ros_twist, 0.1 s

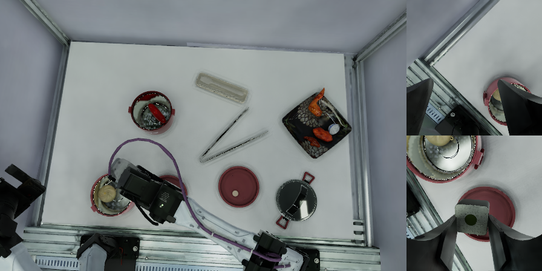R 195 179 144, 12 52 -85, 89 -43 -14, 42. L 170 488 256, 44 46 -77, 72 -69 0, 89. Camera 197 -1 1009, 21 1 -98, 6 -100 0

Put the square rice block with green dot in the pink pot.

right_twist: {linear: {x: -0.051, y: 0.118, z: 0.027}, angular: {x: 0.10, y: -0.01, z: -0.04}}
right_gripper: {position: 0.000}
left_twist: {linear: {x: 0.000, y: 0.000, z: 0.000}, angular: {x: 0.00, y: 0.00, z: 0.00}}
left_gripper: {position: 0.090}
